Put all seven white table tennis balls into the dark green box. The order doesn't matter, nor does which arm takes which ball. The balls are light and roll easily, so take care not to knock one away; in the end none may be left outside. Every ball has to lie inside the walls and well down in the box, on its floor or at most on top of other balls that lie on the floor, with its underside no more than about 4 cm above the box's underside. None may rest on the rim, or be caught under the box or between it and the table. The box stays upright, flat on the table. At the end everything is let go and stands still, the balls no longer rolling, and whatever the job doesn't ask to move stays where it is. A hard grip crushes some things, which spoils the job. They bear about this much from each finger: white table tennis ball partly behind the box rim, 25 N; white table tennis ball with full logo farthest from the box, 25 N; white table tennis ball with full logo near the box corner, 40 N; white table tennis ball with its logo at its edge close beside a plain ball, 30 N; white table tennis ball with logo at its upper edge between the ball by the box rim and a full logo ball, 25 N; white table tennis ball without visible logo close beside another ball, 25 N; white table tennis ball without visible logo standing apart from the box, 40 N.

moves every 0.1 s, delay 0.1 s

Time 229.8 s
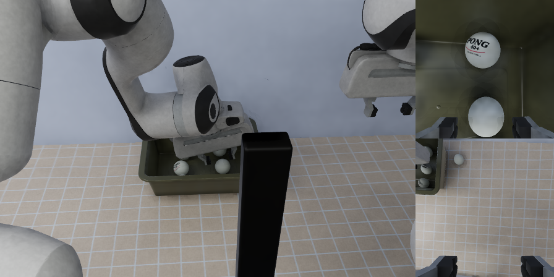C537 R580599399495600502598505517059e589507288 L508662443525597502597475504050e455534369

R479546542511481513500 L447457485499499505500
R480546542512482512500 L444464483500500505500
R479543543513483511500 L441472483500500505500
R479543543513483511500 L441473483500500505500
R482538538511485509500 L440473482500501505500
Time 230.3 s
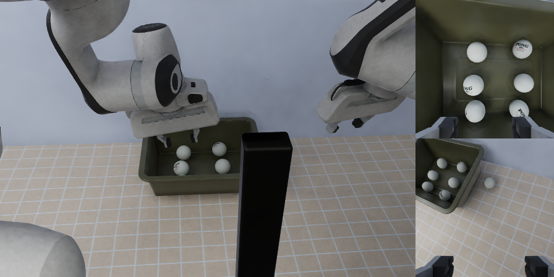C537 R569621418472595515585517550063e591502319 L482643436517599501598483506050e446517352

R487528530510489507500e472509551 L465484488500501503500
R488530530511489506500e468513549 L465486488500500503500
R490524522508492505500 L482493494
R487526527510491505500 L459484489500500503500
R490517519508493504500 L475489492
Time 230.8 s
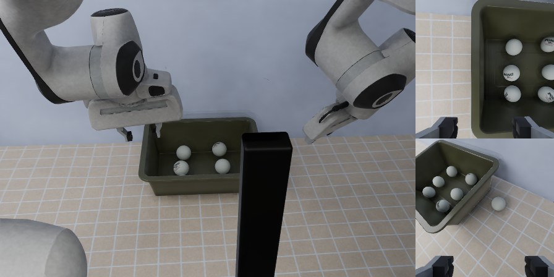C537 R561635432458588523571516569063e577508345 L462635430511599500599489505050e441510340

R488531527511491505500 L462485488500500503500
R484539534514487506500 L453483486500500504500
R480547543518487508500 L436477482500500505500
R484545535516488506500 L442479483500500505500
R486533528516490505500 L457485486500500504500
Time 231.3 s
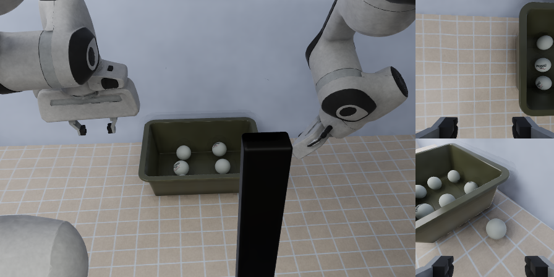C537 R553654447443576531553505585063e568521365 L437626422505600500600495506050e437506328

R491519517511494503500 L474492491500500503500
R496514509507496502500 L482494494500500502500
R498506503503498501500 L494497497
R499500503 L498499498
hold
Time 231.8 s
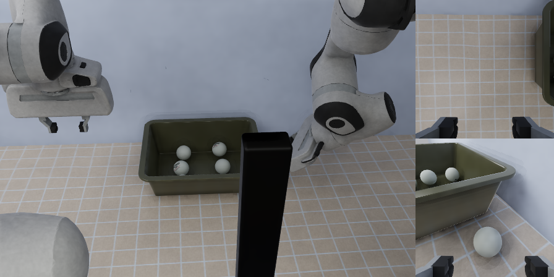C537 R549662453436568536545496589063e566530374 L427623419500600500600500505050e436505322

hold
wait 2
R494506503
R488511506
R482519510
R479523513
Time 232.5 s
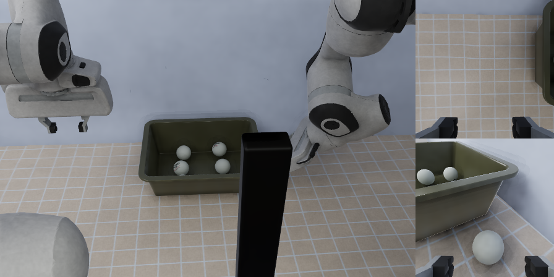C537 R546665454436568536545496589063e565532376 L427623418500600500600500506050e436505321

R484517511
R491511507
R498503503501500500476
R500501502501500500476
R500502501500500500487
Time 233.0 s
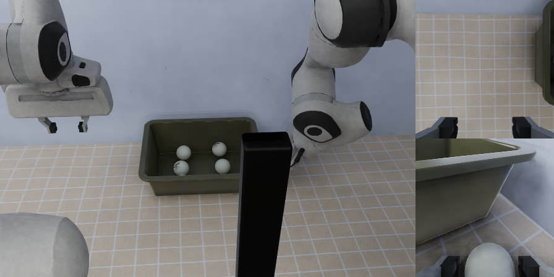C537 R540671458436568536545495589045e561538379 L427623418500600500600500506050e436505321

R500501500
R505496497
R510490494
R522472486499501500500
R529458481498501500500
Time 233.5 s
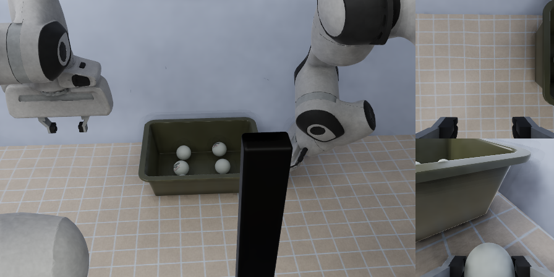C537 R543668457437568536546495589039e562535377 L427623418500600500600500505050e436505321

R510448483488508497500
R488453490480513495500
R477468498485510493500
R476483498486510494500
R487493499488511496500
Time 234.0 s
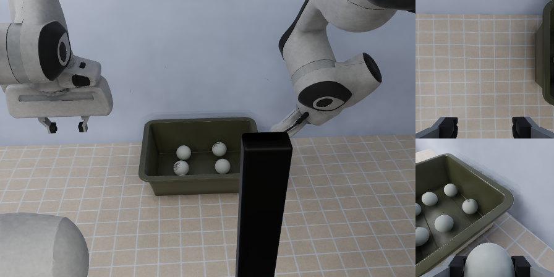C537 R542647452447579531559509580039e564520363 L427623418500600500600500506050e436505321

R479489501486511494500
R473486501488512494500
R473491501486513493500
R476494502488514493500
R474496503488514492500
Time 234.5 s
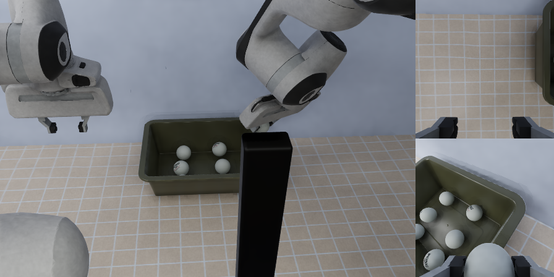C537 R531642452462590522577518561039e558520358 L427623418500600500600500506050e436505321

R474496502489513492500
R471498503488515492500
R477500503490514492500
R470502505489516490500
R476502503491514491500
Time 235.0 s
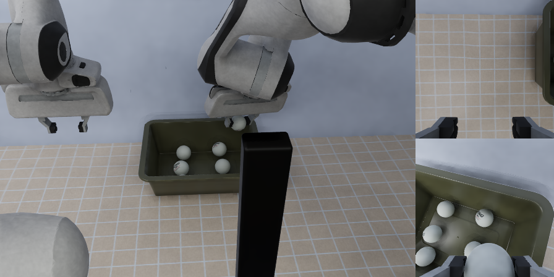C537 R516642452479597512592516535039e547524355 L427623418500600500600500506050e436505321

R475506504491515489500
R475511503491520488500
R481513503493515489500
R487511503496508493500
R503505502498504498500e500504505
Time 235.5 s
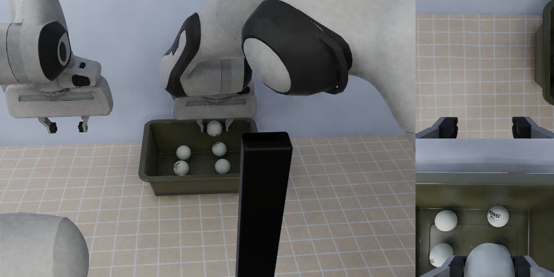C537 R503647452499600501600501508039e533535354 L427623418500600500600500506050e436505321

R504499502
R500498501
R499499499
hold
hold
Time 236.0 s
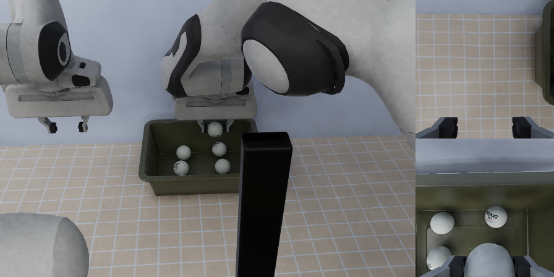C537 R504647453500600500600500505039e533536355 L427623418500600500600500506050e436505321

hold
R498507499
R496514499
R492530499
R490540501
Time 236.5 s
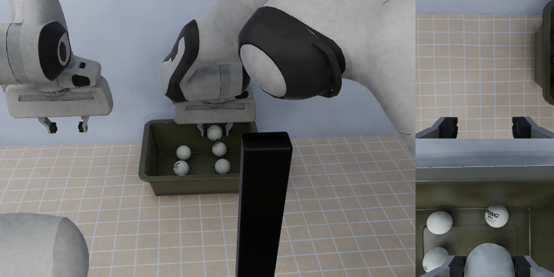C537 R503651452500600500600500505039e532538356 L427623418500600500600500506050e436505321

R494539502
R498531503
R499517502
R498511501
R498506501500500500512
